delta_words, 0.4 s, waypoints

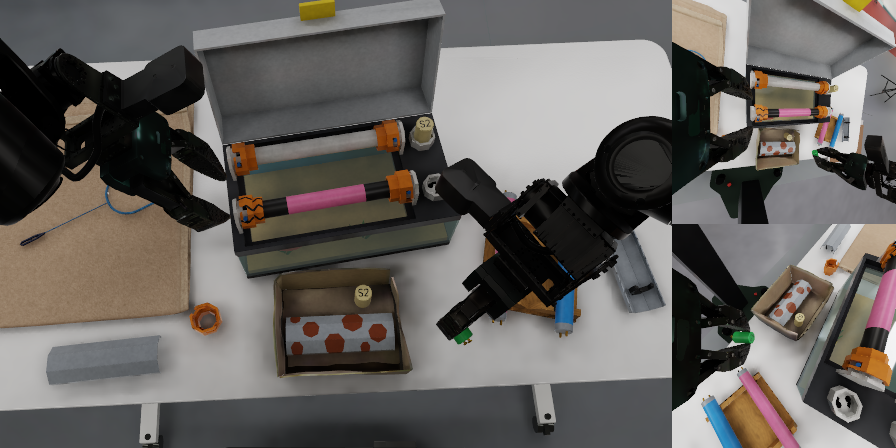R 151 740 191, -24 96 -11, 77 26 59, 23. L -148 643 326, 49 87 3, 18 -7 -98, 54. Camera 824, -1 91 41, 100 1 0

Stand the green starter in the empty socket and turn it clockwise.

R left 2 up 94 away 14 tipaway 16 ccw 7 tipleft 19 close 7 L right 0 close 1
